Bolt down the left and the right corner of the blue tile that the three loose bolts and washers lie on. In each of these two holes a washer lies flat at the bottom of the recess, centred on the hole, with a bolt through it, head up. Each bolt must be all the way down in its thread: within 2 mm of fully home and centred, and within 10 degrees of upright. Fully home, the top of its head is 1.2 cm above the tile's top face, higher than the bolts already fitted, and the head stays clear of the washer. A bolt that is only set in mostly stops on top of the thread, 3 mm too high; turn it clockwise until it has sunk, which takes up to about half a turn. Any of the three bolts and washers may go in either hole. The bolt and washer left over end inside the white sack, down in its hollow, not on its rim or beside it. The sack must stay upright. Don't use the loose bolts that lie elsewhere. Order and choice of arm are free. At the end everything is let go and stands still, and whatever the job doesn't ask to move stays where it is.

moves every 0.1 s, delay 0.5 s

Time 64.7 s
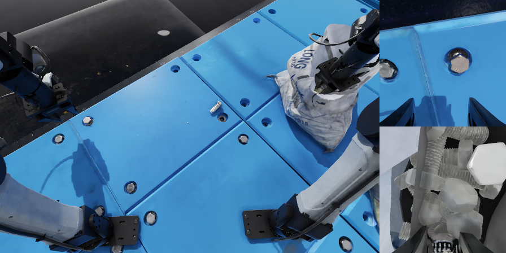C566 R609623340511599506539501408027 L403623314501600498586500551047

R501498501
R501498501500500500516
R501498501500500500516
R502498501500500499511
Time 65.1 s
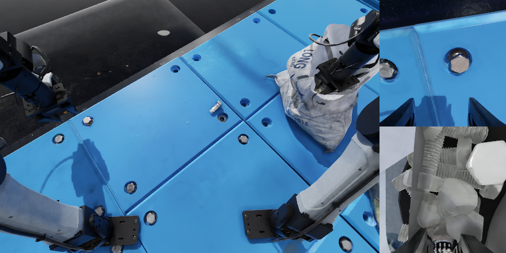C566 R609623340510599506538501408027 L403623314501600498586500551047

R501498501
hold
hold
R501490500501497499500
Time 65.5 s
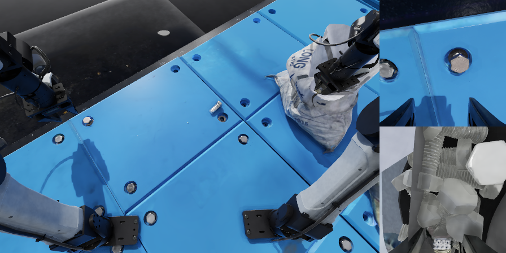C566 R610623340510599506538501408041 L403623314501600498586500551047

R501482500501493497500
R502458501504485494500
R503437502506477491500
R502416503510470488500
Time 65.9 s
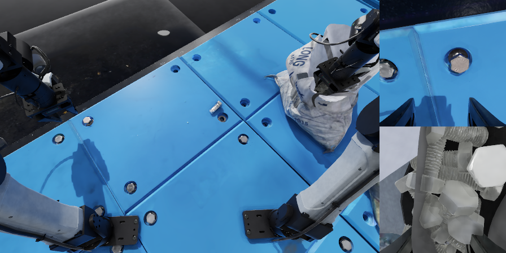C566 R610623340511599506538502408041 L403623314501600498586500551047

R501400503514465486500
R486399498516458486500
R471407492515452487500
R446438484511452492500
